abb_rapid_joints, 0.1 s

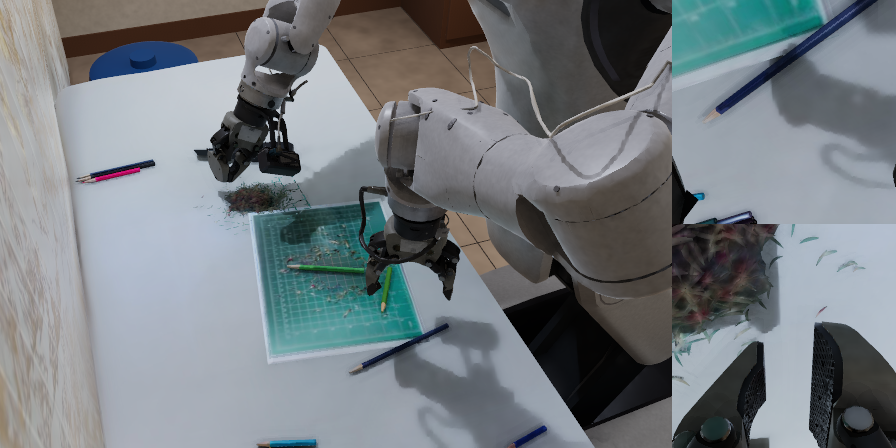R joints -56 -22 26 -107 -93 -26 33, 394 -303 36, 49 9 -87, 85 15 50, 19. L joints 4 -57 24 -119 39 -28 -65, 240 102 94, 0 0 -100, -85 53 0, 90. Camera 585 687 814, -28 -69 -67, -93 37 0
T_ROB_R: MoveAbsJ [-55.9,-22.1,25.7,-106.9,-93.0,-25.7,33.3], vmax, fine, tool0;
T_ROB_R: g_MoveTo 18.8;
T_ROB_L: MoveAbsJ [4.0,-57.1,23.6,-118.8,38.6,-27.7,-64.7], vmax, fine, tool0;
T_ROB_L: g_MoveTo 89.6;

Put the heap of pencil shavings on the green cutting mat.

T_ROB_R: MoveAbsJ [-56.0,-22.1,25.8,-106.9,-93.1,-25.7,33.3], vmax, fine, tool0;
T_ROB_R: g_MoveTo 20.1;
T_ROB_L: MoveAbsJ [2.5,-53.4,24.0,-120.8,39.2,-29.2,-64.2], vmax, fine, tool0;
T_ROB_L: g_MoveTo 90.4;
